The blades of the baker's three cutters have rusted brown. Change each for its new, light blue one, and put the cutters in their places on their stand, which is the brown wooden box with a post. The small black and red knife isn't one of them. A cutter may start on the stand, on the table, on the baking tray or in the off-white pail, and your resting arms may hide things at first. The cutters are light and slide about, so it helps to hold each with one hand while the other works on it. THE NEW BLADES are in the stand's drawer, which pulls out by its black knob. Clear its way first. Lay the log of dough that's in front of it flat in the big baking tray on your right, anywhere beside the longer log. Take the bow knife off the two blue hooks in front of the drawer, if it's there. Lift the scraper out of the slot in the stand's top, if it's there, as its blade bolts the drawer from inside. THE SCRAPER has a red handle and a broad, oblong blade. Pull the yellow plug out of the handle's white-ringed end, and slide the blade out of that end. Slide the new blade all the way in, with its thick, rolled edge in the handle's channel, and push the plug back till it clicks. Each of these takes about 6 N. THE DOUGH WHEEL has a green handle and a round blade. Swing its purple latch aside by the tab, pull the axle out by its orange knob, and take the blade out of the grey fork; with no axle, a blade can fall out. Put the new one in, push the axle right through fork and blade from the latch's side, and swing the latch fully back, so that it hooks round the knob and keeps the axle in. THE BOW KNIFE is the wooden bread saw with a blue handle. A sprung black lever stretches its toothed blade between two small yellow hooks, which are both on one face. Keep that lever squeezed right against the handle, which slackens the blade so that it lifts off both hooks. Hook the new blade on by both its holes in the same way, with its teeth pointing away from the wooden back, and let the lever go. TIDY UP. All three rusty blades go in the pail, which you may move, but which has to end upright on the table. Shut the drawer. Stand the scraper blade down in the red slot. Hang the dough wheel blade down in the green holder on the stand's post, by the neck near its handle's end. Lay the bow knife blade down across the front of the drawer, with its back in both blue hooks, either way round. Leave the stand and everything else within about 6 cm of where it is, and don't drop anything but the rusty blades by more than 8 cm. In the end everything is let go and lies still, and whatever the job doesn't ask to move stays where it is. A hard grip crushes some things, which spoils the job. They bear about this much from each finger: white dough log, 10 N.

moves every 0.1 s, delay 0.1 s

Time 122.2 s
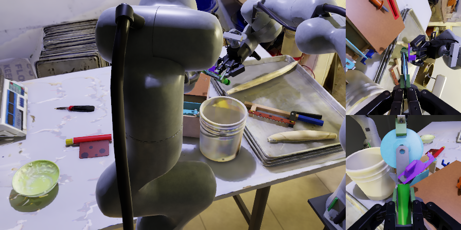C540 R543695540441533426424506564025e618621489 L528675524554563556538423551004e495573392

L502502503
L502501502
L502501502
L501501502500500500521
L501501502500500500521
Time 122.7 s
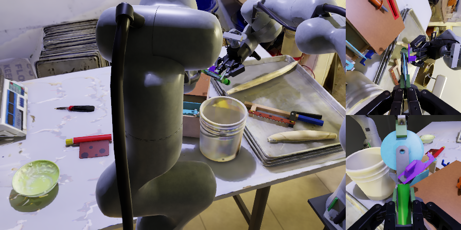C540 R543695540441533426424506564025e618621489 L528676525554563556538423551004e495573393

L500501502500500500520
L499502501500500500508
L498502500
L498502500
hold
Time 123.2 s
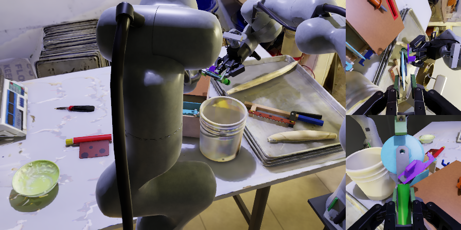C540 R543695540441533426424506564025e618621489 L529676525554563556538423551025e495573393

hold
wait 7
L493491492
L486483485
L479474476
L474467467
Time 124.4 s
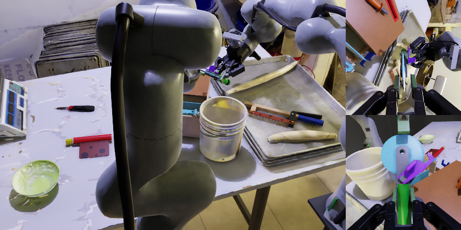C540 R543695540441533426424506564025e618621489 L526674526553562557537422550025e495573391

L473470464496499501511
L474474465492498501511
L478489479484493501510
L480502494477488502500
L483514510472484502500
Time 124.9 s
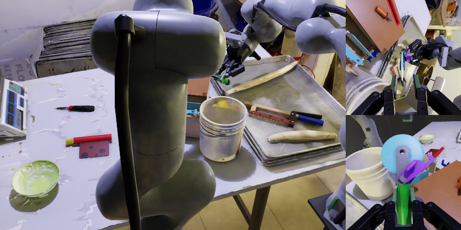C540 R543695540441533426424506564025e618621489 L516666520549569554535428560036e495571384

L485519523471482503500
L488524535472480503500
L488527542472479504500
L487532548471476505500
L486535552471474507500
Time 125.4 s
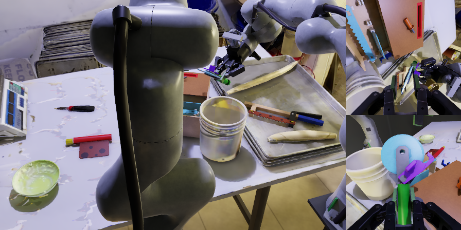C540 R543695540441533426424506564025e618621489 L512672529533587536519456588036e492575397

L483543559470469510500
L481550564469466513500
L483554562472467515500
L485556559476469517500
L487548547482476516500
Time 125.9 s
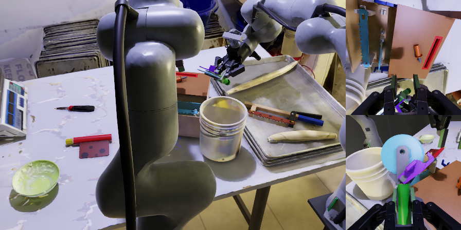C540 R543695540441533426424506564025e618621489 L507686545515598512489489599036e490587421

L488538536487481515500
L489520523493488511500
L489505513496492509500
L489496505498495508500
L489492500499496508500
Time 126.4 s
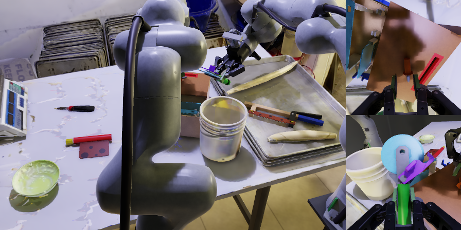C540 R543695540441533426424506564025e618621489 L506699557507600500472502596036e493606439

L490493498499497508500
L491496497499497508500
L494497497499498506500
L496498497499499504500
L497499498
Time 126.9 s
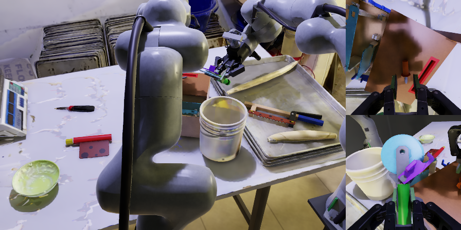C540 R543695540441533426424506564025e618621489 L504698557501600500470500595036e494606439

L498500499
L498500499
hold
hold
hold
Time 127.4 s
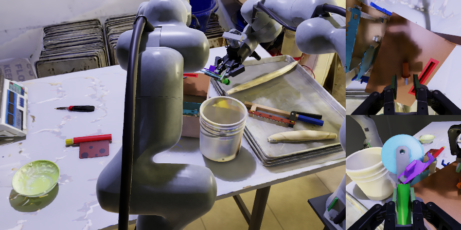C540 R543695540441533426424506564025e618621489 L503698556500600499470500595036e494606439

hold
L499510500
L498519501500499499500
L498526501
L498530502
L500527504
L500521504
L501516504
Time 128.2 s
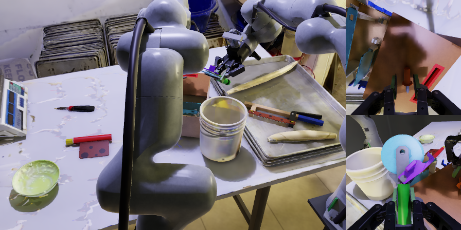C540 R543695540441533426424506564025e618621489 L503705556499600498469502595036e494608440

L501512504
L500511504
L500512504
L500511504
L501510504
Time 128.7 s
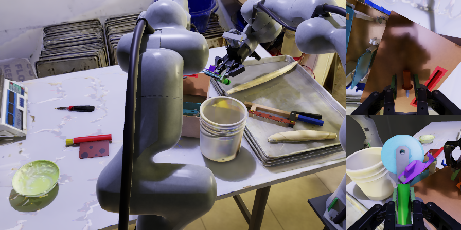C540 R543695540441533426424506564025e618621489 L503707556499600498469502595036e494609441

L501509504
L501508504
L501506503
L500504502
hold
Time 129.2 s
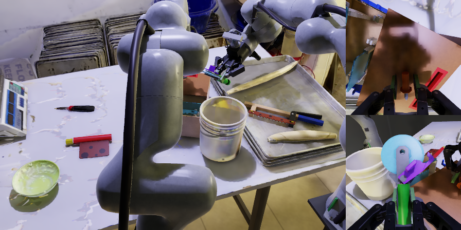C540 R543695540441533426424506564025e618621489 L503709557500600499469501595036e494610441

hold
L501499500500500499464
L502499500500500499464
L502499499500500499466
L502499499500500499483
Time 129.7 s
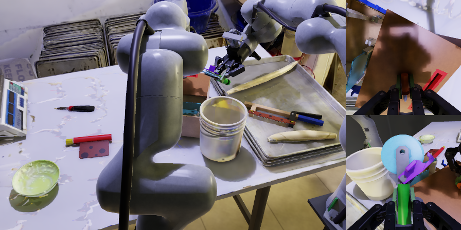C540 R543695540441533426424506564025e618621489 L502709557500600500469500595016e494610442

L502499499500500499486
L502499499500500499486
L502499499500500499486
L502499499
hold
hold
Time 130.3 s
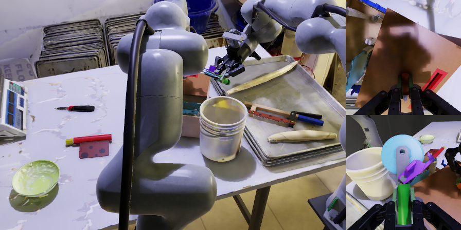C540 R543695540441533426424506564025e618621489 L503709557500600500469500595014e494609441

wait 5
L500486499
L500473499
L500460499
L499451497
L496454494499498501490
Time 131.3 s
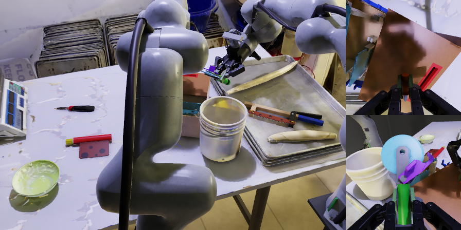C540 R543695540441533426424506564025e618621489 L503703557501600501469499595014e494607440

L493462492499495501490
L483487483498487500490
L474510473498479500490
L473526471498479500490
L477532475499483501490
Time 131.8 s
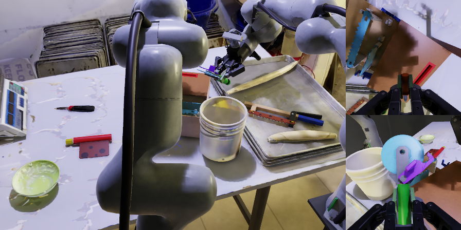C540 R543695540441533426424506564025e618621489 L498695552501600501455500589014e493601435

L487528483499489501490
L495522490499494501490
L499515496500496501490
L500511500
L500509502
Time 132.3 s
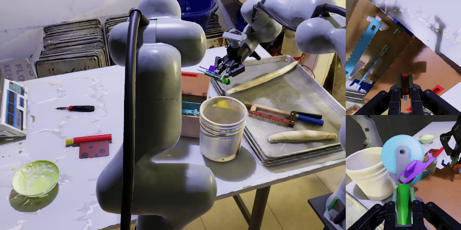C540 R543695540441533426424506564025e618621489 L494704547501600500448501585014e492599434

L500508503
L500509503
L500510504
L500511504
L500512505
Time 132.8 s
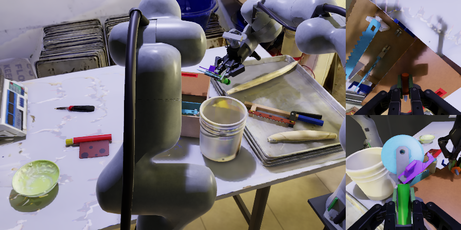C540 R543695540441533426424506564025e618621489 L494706546501600500447501585014e492599434

L500510506
L500508506
L500506507
L500505507
L500505507
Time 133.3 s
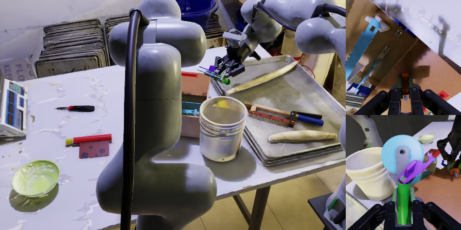C540 R543695540441533426424506564025e618621489 L494708546501600500447501585014e492599434

L500505507
L500504507500499501522
L500503506500500501522
L500501506500500501522
L500500505500500501512
L500499502
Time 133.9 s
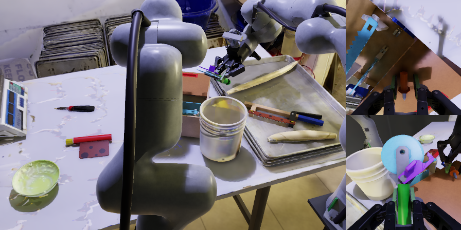C540 R543695540441533426424506564025e618621489 L494709548500600500446500584036e493600435

hold
L499499498
L499499497
L499499497
L500499497
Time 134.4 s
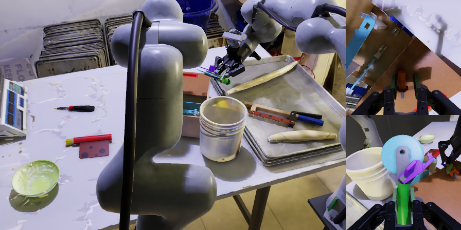C540 R543695540441533426424506564025e618621489 L494709548500600500446500584036e493601435

L500499498
hold
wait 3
L500485499
L500471499
L500453499
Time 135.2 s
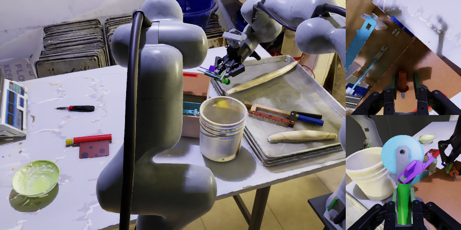C540 R543695540441533426424506564025e618621489 L494707548500600499446500584036e493600435

L499439498
L499439497501503499500
L499444497502506498500
L497464496504520495500
L496482495507533492500
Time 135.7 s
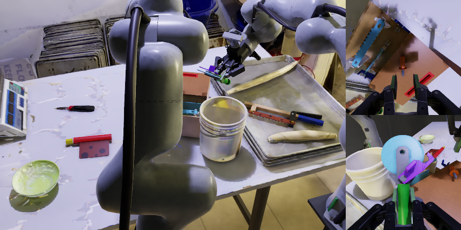C540 R543695540441533426424506564025e618621489 L495688549500600501449499586036e492595431

L494499494511547489500
L493509492514553487500
L494510491512541490500
L495510489515543491500
L498507489518546492500
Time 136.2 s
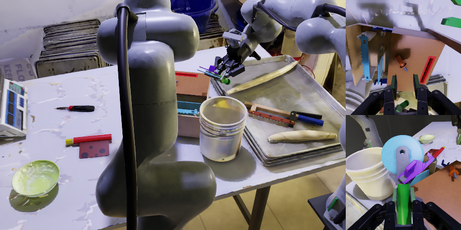C540 R543695540441533426424506564025e618621489 L491687549516598509504490599036e486592426

L501504490517538494500
L497505489520541495500
L496505489522542496500
L497504489519535496500
L495505489523538497500
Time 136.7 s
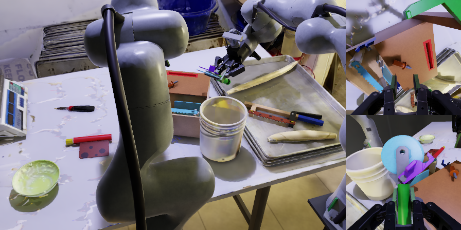C540 R543695540441533426424506564025e618621489 L491690547532593518551467579036e480590423

L495506490525539498500
L496504491522532499500
L495506490526535500500
L495506491528536501500
L497504493525530501500
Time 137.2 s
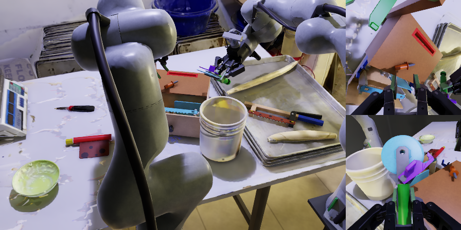C540 R543695540441533426424506564025e618621489 L489692546543587525576450542036e474589421

L495507493529532502500
L495509495531533503500
L496508496527528502500
L495512497531530503500
L496512498534531504500
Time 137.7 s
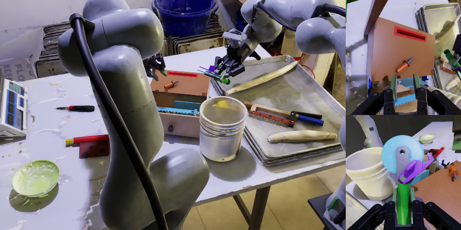C540 R543695540441533426424506564025e618621489 L488695543556577532583446485036e466590419

L497510500529525504500
L497512500534527505500
L498511500537528505500
L499508501533523504500
L498509500533521505500
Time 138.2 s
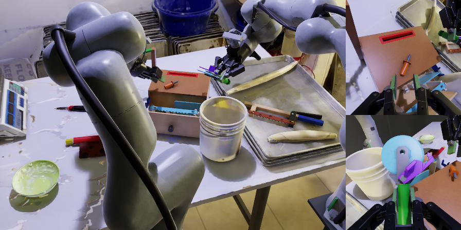C540 R543695540441533426424506564025e618621489 L487698543566565538570466437036e457594418

L498509501535521506500
L499507502532518506500
L500505502527514504500
L500502502517507503500
L500499503511503502500
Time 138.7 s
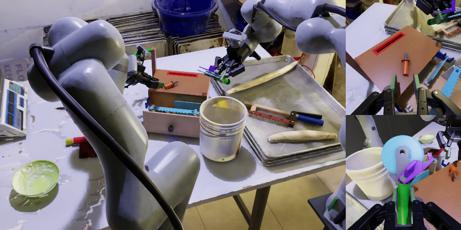C540 R543695540441533426424506564025e618621489 L487702542572554542553494416036e448600417

L500496503506500501500
L500494503505499501500
L499494503504499501500
L498495503504498501500
L498497501503499501500
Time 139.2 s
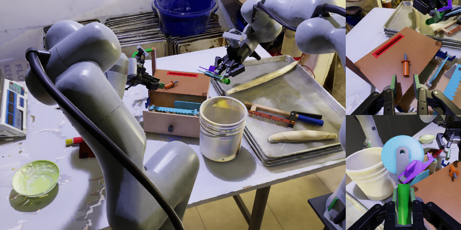C540 R543695540441533426424506564025e618621489 L487702543573553543553498415036e446602417

L499500498
L500502497
L500502497
hold
hold
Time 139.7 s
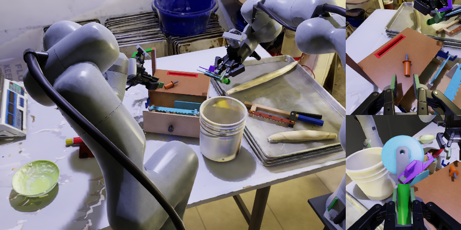C540 R543695540441533426424506564025e618621489 L487701543572553545553500415036e446601416

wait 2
L506504502
L512508504500502500500
L516511506
L517513508
L516512510
L514511512
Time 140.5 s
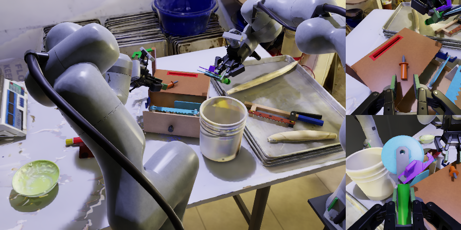C540 R543695540441533426424506564025e618621489 L492704543573553544552499415036e446603418

L512509513
L511509514
L507506513
L503504511
L500503509
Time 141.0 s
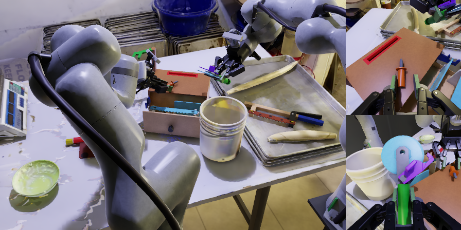C540 R543695540441533426424506564025e618621489 L496707545573553544552499415036e446605421

L499502508
L499502507
L499502506
L500502504
L500502502
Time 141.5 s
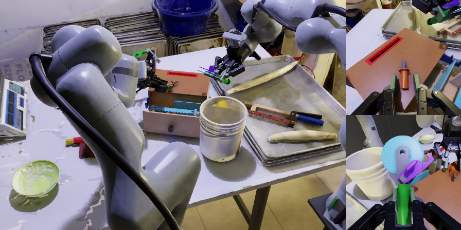C540 R543695540441533426424506564025e618621489 L495707547573553544552500415036e446606422

L500501500500501500464
L500500499499501500464
L500500498499501500466
L500499498499501500482
L500499498499501500486
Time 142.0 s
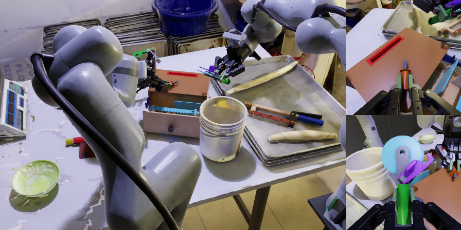C540 R543695540441533426424506564025e618621489 L495708547573553544552500415014e446607422

L500499498500501500486
L500500498500500500486
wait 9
R492499494503503497490 L500487499
R485499487506507494490 L500475499
R470498474511514488490 L500462499
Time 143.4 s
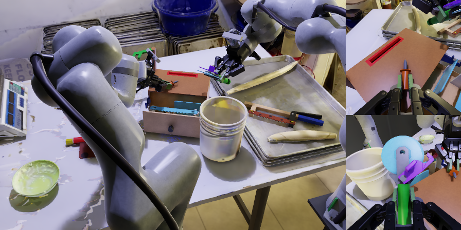C540 R542695540440533427424506565025e617619488 L495707547573552544552500414014e446606422

R459495459516520483490 L499452497
R454490444518525481490 L499450494495499500490
R457487433520527481490 L500452491492497500490
R470487432518526484490 L501459484480489496490
R484491437517525486490 L503464478469482493490
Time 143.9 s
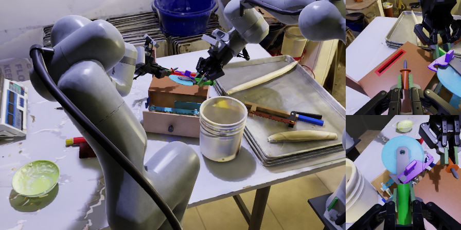C540 R517694530430556455448503585025e611598470 L495690548573552544555493417014e451598417

R499496451513520490490 L504465472459474490490
R508500465511516492490 L503465468453468488490
R515501479507510495490 L504462467450464489490
R518501490506506496490 L505459467450461489490
R517500495505503498490 L505459468453460490490
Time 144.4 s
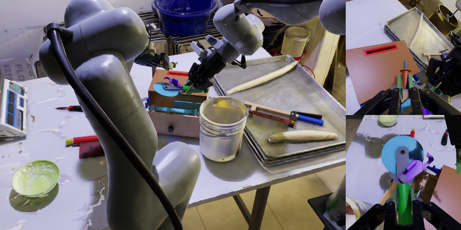C540 R512693518429565474464499593025e611584453 L498679539569563537573443462014e464586410

R516499497504502498490 L503467475466470494490
R515498496504502498490 L503467475466468494490
R515498496504501498490 L503468474463464493490
R514498495504501498490 L504467472460460492490
R511498494503500499490 L503472478470469495490
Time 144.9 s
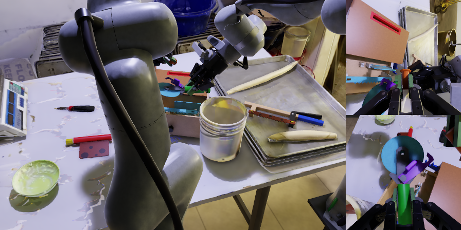C540 R513693519429566476467498594025e612583451 L500670531562572532569431521014e476578402

R508499494 L504472477470466496490
R504501496 L504473474467461495490
R500502498 L504476471462454495490
R497503500 L505478469461451495490
R496503502 L504484469462449496490
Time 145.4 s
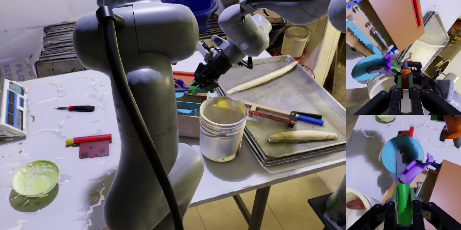C540 R516692517429567478466496594025e614581448 L501664523554580525537451578014e486574395

R497502502 L504491469463448497490
R498502503 L502500472468452498490
R498502503 L502506475473457499490
R498502503 L501507482482470500490
R498502503 L500506488490480500490
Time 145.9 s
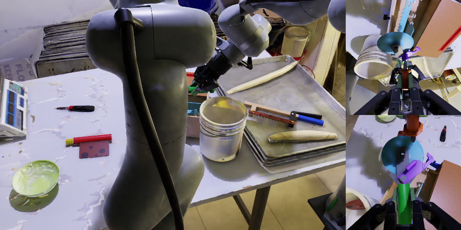C540 R516692516429567478466496594025e614581448 L502667512544588515475496597014e492572389

R497502503 L499506495496490501490
R497502503 L498508499500494501490
R497502503 L498503501501497501490
R497502503 L500498503
R497501502 L502493505
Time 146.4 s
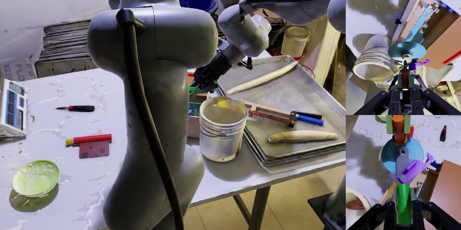C540 R516693517429567478466496594025e614581449 L501672509543589514467501594014e493572389

R498500502 L502491507
L502491507
L502491506
L502491504
L502493503
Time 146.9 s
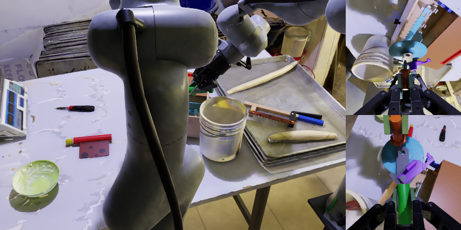C540 R515693517429567478466496594025e613581449 L501671510542589515467500594014e493572389

L501495501
L501497499
L500499498
L500499498
L501500498
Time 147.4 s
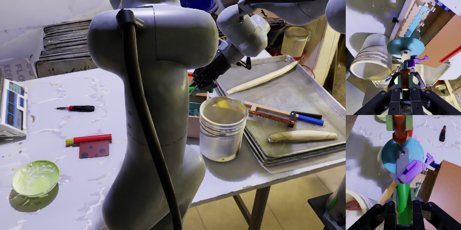C540 R515693518429567478466496594025e613581449 L501670511542589516466499594014e493572389

L501500498
L501500498
L501500498
L501500498
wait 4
L498504500501500500490
L496508500
L495511500502500500490
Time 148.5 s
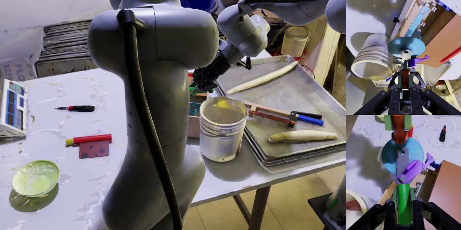C540 R515693517429567478466496594025e613581449 L501670511543589516466499594014e493572388

L494513502503501500490
L495511503504501500490
L496508504504502500490
L497506504503502500490
L498504505503502500490
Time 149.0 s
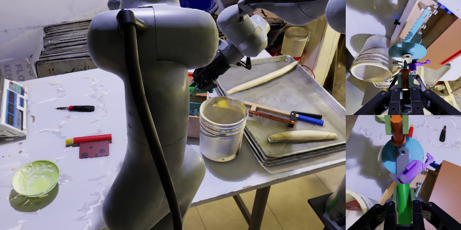C540 R515693517429567478466496594025e613581449 L500672510543589517465499594014e493572388

L498504505503502500490
L498504505503502500490
L499504504
L499503503
L500502503
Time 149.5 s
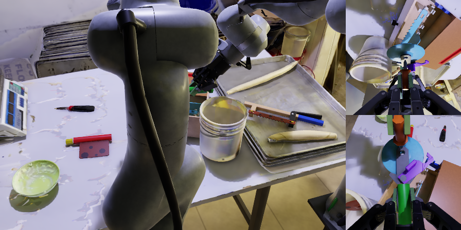C540 R515693517429567478466496594025e613581449 L499673510543589518467497594014e493572389

L500502503
L501501502
L501501502
L501500502
L501499502
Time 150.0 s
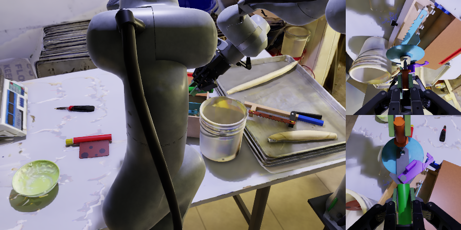C540 R515693517429567478466496594025e613581449 L499673510543589518467497594014e492572389

L501499502
L501498502
L501498502
L501498501
hold
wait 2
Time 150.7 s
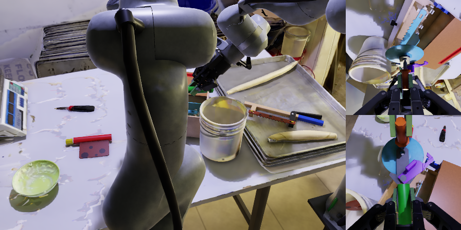C540 R515693517429567478466496594025e613581449 L499673511543588518467496594014e492572389

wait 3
L500500500
L500501499499500499490
L499502499
L499504499498500498490
L498505499
L498507499
L497507499
L496507499
